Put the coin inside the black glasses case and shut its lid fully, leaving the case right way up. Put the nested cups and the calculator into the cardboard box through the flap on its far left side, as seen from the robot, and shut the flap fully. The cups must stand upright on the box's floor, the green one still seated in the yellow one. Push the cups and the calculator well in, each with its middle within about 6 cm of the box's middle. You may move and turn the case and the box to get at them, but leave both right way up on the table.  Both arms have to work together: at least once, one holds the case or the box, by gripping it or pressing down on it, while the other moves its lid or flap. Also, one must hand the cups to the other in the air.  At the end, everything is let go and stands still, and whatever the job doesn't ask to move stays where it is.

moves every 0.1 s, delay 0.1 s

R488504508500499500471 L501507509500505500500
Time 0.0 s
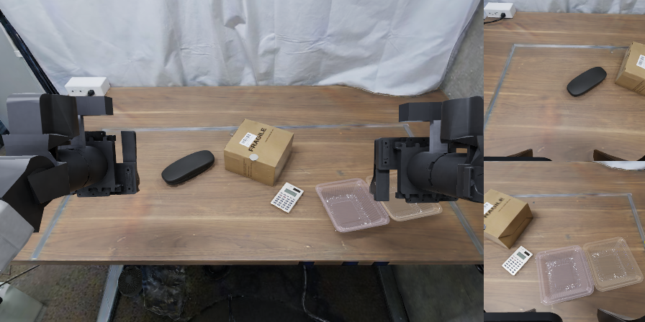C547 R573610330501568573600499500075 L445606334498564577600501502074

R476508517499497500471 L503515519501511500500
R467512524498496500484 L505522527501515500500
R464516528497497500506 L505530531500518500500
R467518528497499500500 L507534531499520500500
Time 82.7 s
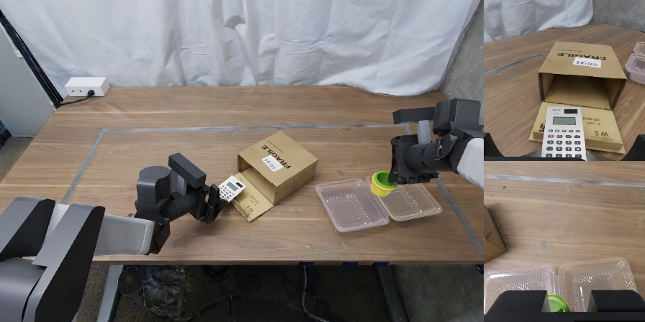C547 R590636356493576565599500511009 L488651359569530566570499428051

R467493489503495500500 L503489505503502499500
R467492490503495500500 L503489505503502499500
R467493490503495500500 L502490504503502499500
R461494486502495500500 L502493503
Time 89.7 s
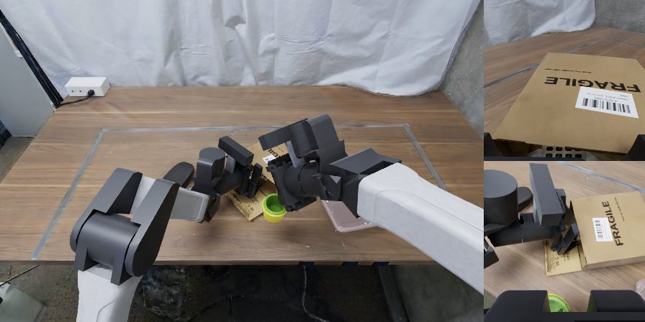C547 R525630339468574559588500548009 L513659382569527567569500428051

hold
hold
L499500500500500500514
L499500500500500500511
L499500500500500500508
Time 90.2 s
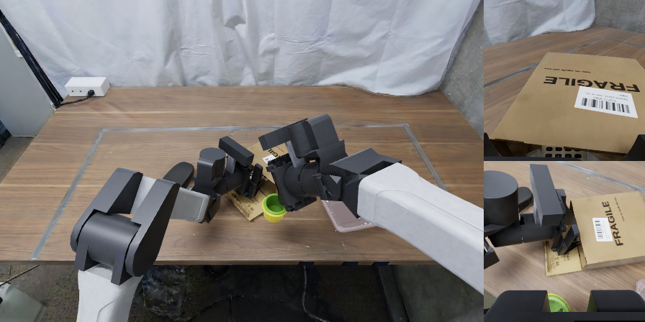C547 R525630339468574559588500548009 L513659382569527567569500428060

hold
hold
hold
hold
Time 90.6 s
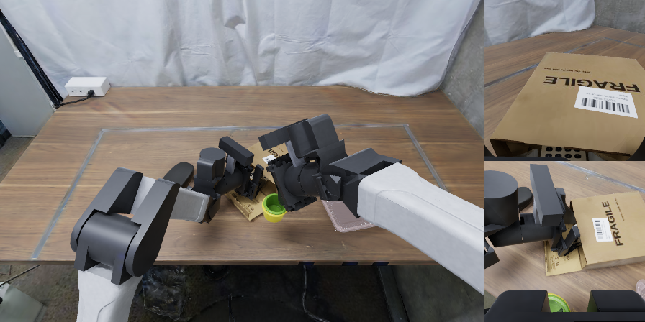C547 R525630339468574559588500548009 L513659382569527567569500428061

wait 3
L497495499
L494489497
L488484491
L483479484
L474475475
L469471471
L478476478
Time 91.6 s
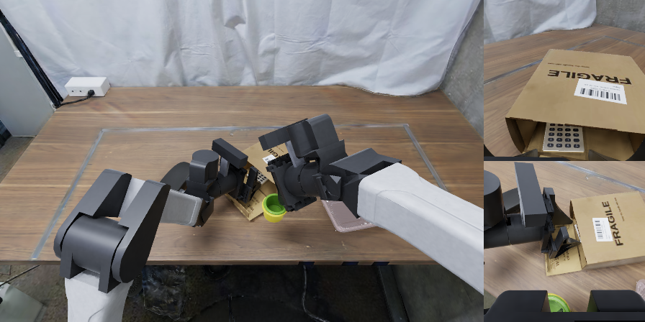C547 R525630339468574559588500548009 L508657377568529567571499429061

L479479478503502500500
L479481474503503500500
L481485473503503500500
L482475474506507497500
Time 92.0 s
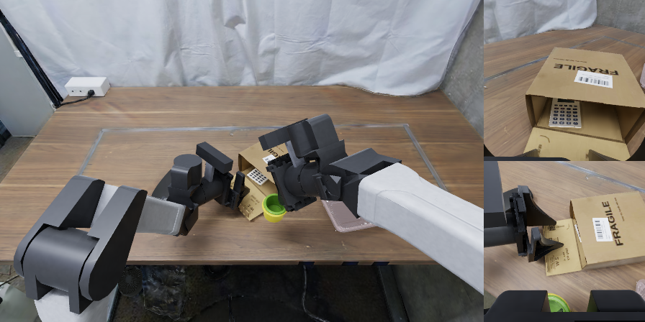C547 R525630339468574559588500548009 L500654369567530567571497430061

L485465475509511495500
R493502513501499500500 L487458469511515492500
R485505526 L490452467513518490500
R486505525 L497461476511515492500
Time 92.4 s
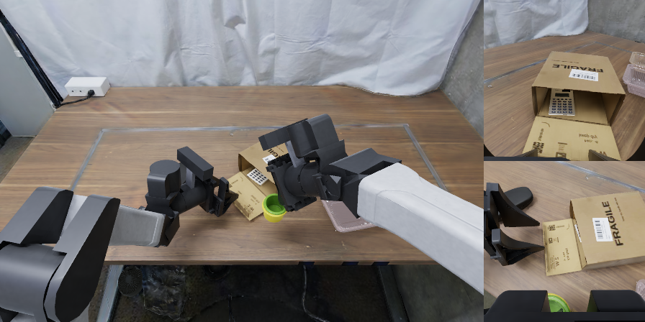C547 R525630340468574559588500548009 L494648362573524564567497426061

R480507534501498500500 L499463474510517492500
R479507536 L498463469510518492500
R481504532 L498471472507514493500
R482506530 L499477480506510495500
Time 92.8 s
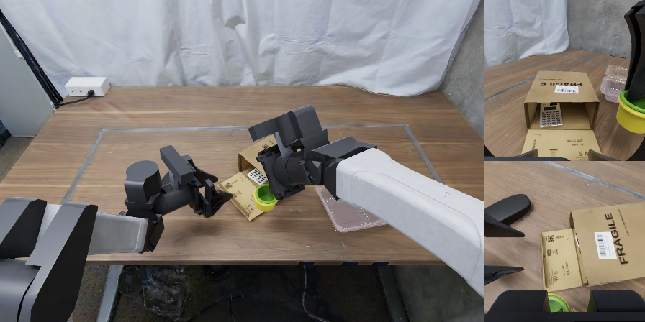C547 R520632349468574559588500548009 L491640357582512556557498418061

R484508526 L504484488504507497500
R482508529 L504490490502505499500
R486509521 L503493491501504499500
R489509516 L502493492501503500500
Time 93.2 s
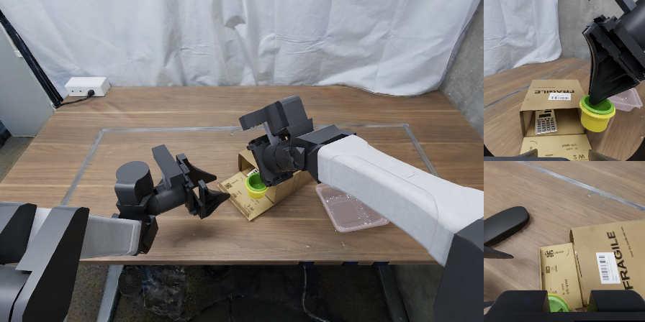C547 R516632357467573560587500549009 L491636355585508552552500415061

R490509514498498499500 L501494493
R490508515 L501495496
R491510514 L500499498
R493512510497498499500 L499503499
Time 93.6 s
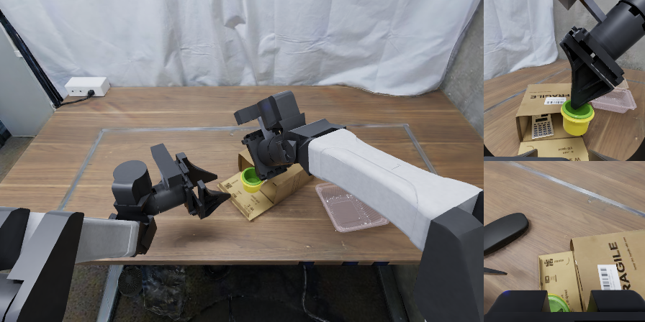C547 R514632361467572560587499549009 L492634353586506550550501414061

R493512509497498499500 L499504499
R493512510497498499500 L499504500
R492511510 L499503500
R493510508 L499502500
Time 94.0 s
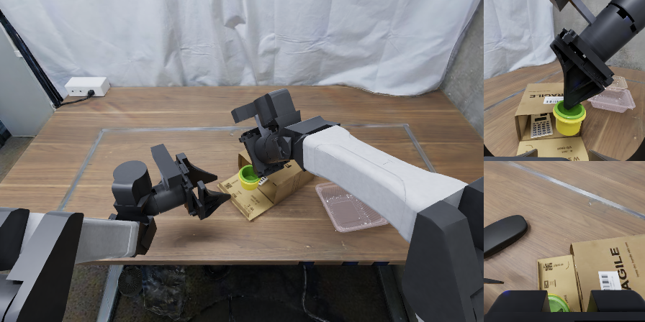C547 R513633364467573560587499549009 L492634353586507550550500413061

R495510505
R497510503
R497510502
R497510503
